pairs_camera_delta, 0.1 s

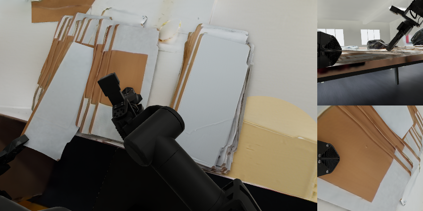R -101 -51 754, -14 -42 90, 91 -41 -5, 0. L -468 119 758, 72 -68 11, 5 21 98, 2. Camera 719, -16 -23 -96

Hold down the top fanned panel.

R: position x=+5 y=+3 z=+5 rotation rx=-0.5 ry=+0.8 rz=+0.1 | L: position x=-7 y=-5 z=-2 rotation rx=+0.5 ry=-0.5 rz=-1.1 grip=-2
